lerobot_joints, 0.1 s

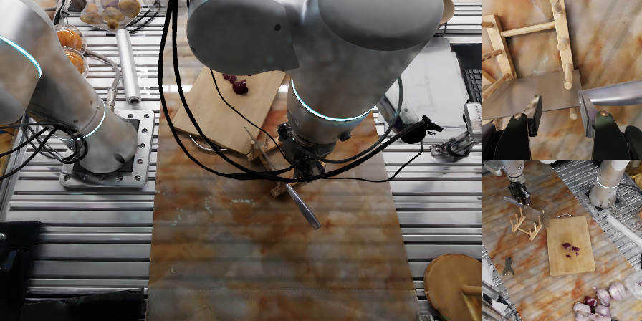R joints -6 -10 6 127 3 48 -26, 467 -97 135, 1 4 -100, 39 -92 -3, 42. Camera 360 -315 723, -1 36 -93, 100 1 -1
{"j1.pos": -5.8, "j2.pos": -10.2, "j3.pos": 5.5, "j4.pos": 127.2, "j5.pos": 2.6, "j6.pos": 47.8, "j7.pos": -25.7, "grip.pos": 44}

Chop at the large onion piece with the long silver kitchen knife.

{"j1.pos": -5.7, "j2.pos": -11.8, "j3.pos": 6.6, "j4.pos": 125.5, "j5.pos": -0.8, "j6.pos": 47.3, "j7.pos": -36.3, "grip.pos": 45}
